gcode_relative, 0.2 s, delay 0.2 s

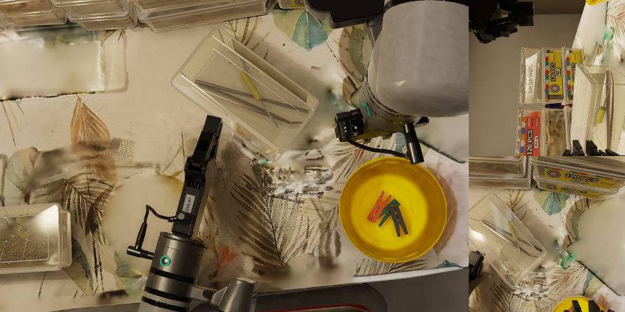R 274 -140 138, 0 0 -100, 8 -100 0, 17. L 316 40 62, 93 -36 0, 0 0 -100, 12. Camera 146 -45 856, 16 8 -98, -11 -99 -10

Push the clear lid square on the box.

T1 G91 G1 X0.0 Y0.0 Z0.0 A0.0 B0.0 C0.0 S15.9
T2 G91 G1 X4.6 Y-5.3 Z0.2 A0.1 B0.1 C0.1 S13.1
